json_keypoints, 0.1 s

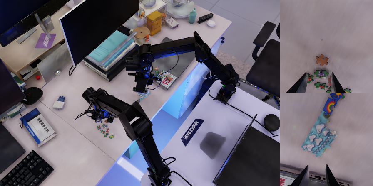R 356 -47 56, 0 -5 -100, 92 39 -2, 22. L 389 232 39, 7 -9 -99, -89 -45 -2, 34. Camera -120 610 1219, 33 -43 -84, -79 -61 0
{"right": {"points": [355.9, -41.5, 175.9, 336.7, -55.5, 56.4, 375.3, -39.1, 55.7]}, "left": {"points": [380.9, 242.4, 157.8, 365.0, 219.7, 37.9, 413.5, 244.1, 39.1]}}

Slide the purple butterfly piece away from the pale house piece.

{"right": {"points": [355.2, -55.8, 181.8, 331.0, -58.5, 62.4, 373.2, -61.7, 61.5]}, "left": {"points": [384.4, 247.4, 142.2, 359.0, 236.2, 22.2, 407.7, 261.6, 22.1]}}
